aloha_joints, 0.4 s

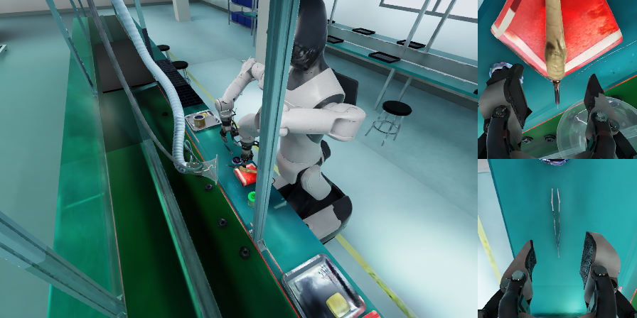R joints -147 -14 127 -125 -55 -55 43, 219 -346 99, 1 21 -98, 100 0 1, 49. L joints -20 -106 33 -93 124 -43 32, 229 -99 113, 1 0 -100, 69 73 0, 59. Camera 693 667 985, -35 -64 -69, -88 48 0
[-0.342, -1.857, 0.583, -1.628, 2.168, -0.749, 0.561, 0.49, -2.561, -0.244, 2.217, -2.188, -0.953, -0.957, 0.757, 0.41]

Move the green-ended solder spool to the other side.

[-0.350, -1.643, 0.589, -1.865, 2.111, -0.843, 0.419, 0.50, -2.558, 0.040, 2.132, -2.241, -0.879, -0.773, 0.742, 0.48]
